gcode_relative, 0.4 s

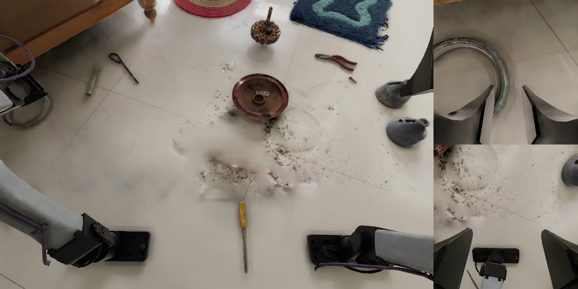R 276 -353 306, 47 1 -88, 1 -100 -1, 87. L 460 650 65, 69 50 -52, 60 -80 1, 34. Camera 42 23 580, 40 2 -91, 2 -100 -1

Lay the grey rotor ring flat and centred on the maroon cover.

T2 G91 G1 X9.7 Y10.2 Z-35.2 A-0.4 B0.3 C0.2 S34.8
